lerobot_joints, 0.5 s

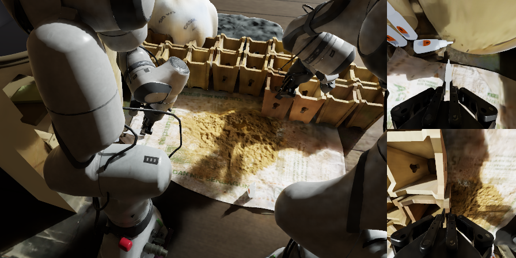R joints -19 14 27 -128 23 142 75, 551 -103 149, 3 34 -94, -100 -5 -5, 12. L joints 15 9 -3 -155 58 147 -152, 332 361 36, -13 44 -89, 95 31 1, 12. Camera -206 -27 845, 58 20 -79, 30 -95 -2
{"right_j1.pos": -19.2, "right_j2.pos": 14.0, "right_j3.pos": 26.7, "right_j4.pos": -127.8, "right_j5.pos": 22.5, "right_j6.pos": 142.5, "right_j7.pos": 75.0, "right_grip.pos": 13, "left_j1.pos": 14.6, "left_j2.pos": 9.2, "left_j3.pos": -2.7, "left_j4.pos": -155.2, "left_j5.pos": 58.2, "left_j6.pos": 147.3, "left_j7.pos": -151.6, "left_grip.pos": 14}

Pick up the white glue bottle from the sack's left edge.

{"right_j1.pos": -18.8, "right_j2.pos": 15.5, "right_j3.pos": 26.8, "right_j4.pos": -127.0, "right_j5.pos": 22.4, "right_j6.pos": 143.7, "right_j7.pos": 75.0, "right_grip.pos": 0, "left_j1.pos": 14.7, "left_j2.pos": 4.6, "left_j3.pos": -4.0, "left_j4.pos": -156.0, "left_j5.pos": 51.3, "left_j6.pos": 144.7, "left_j7.pos": -145.1, "left_grip.pos": 0}
